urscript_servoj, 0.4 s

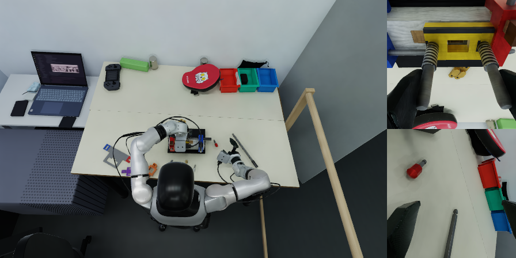R joints -58 -83 113 -4 23 -12 -38, 323 -229 74, 89 29 -35, 43 -30 85, 80. L joints -109 28 -106 25 1 -34 -62, 337 14 136, 26 1 -97, -2 100 0, 70. Camera -155 -40 1126, 48 0 -88, 3 -100 2
servoj([-1.0095, -1.4443, 1.9701, -0.0782, 0.3974, -0.2180, -0.6638]) # right
rq_move(4) # right
servoj([-1.9093, 0.4939, -1.8504, 0.4392, 0.0232, -0.5852, -1.0796]) # left
rq_move(37) # left

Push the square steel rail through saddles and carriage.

servoj([-1.0641, -1.5495, 1.9626, -0.0416, 0.7293, -0.3091, -0.2839]) # right
rq_move(0) # right
rq_move(165) # left
